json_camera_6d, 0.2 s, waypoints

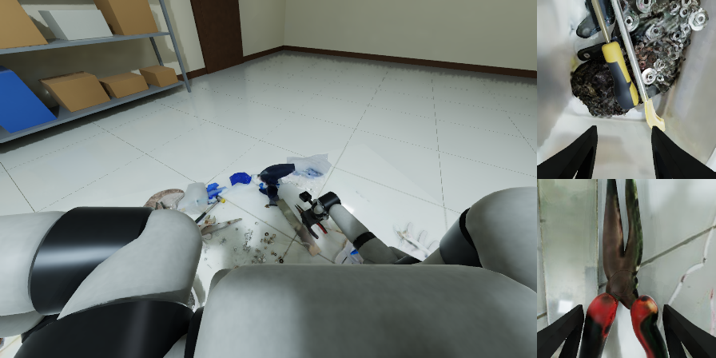R 194 192 808, -14 48 87, 87 -35 34, 61. L -400 424 498, 9 71 69, 72 43 -54, 41. Base. Camera 759, 0 -70 -71
{"right": {"position": [0.194, 0.192, 0.808], "rotation": [-0.470, -0.804, 0.366, 0.871, -0.355, 0.339], "gripper": 0.061}, "left": {"position": [-0.400, 0.424, 0.498], "rotation": [0.688, -0.550, 0.473, 0.720, 0.433, -0.542], "gripper": 0.041}, "base": [0.000, 0.000, 0.000]}

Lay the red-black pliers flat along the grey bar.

{"right": {"position": [0.168, 0.195, 0.802], "rotation": [-0.454, -0.810, 0.371, 0.879, -0.340, 0.334], "gripper": 0.020}, "left": {"position": [-0.400, 0.416, 0.490], "rotation": [0.681, -0.559, 0.473, 0.727, 0.441, -0.526], "gripper": 0.042}, "base": [0.000, 0.000, 0.000]}
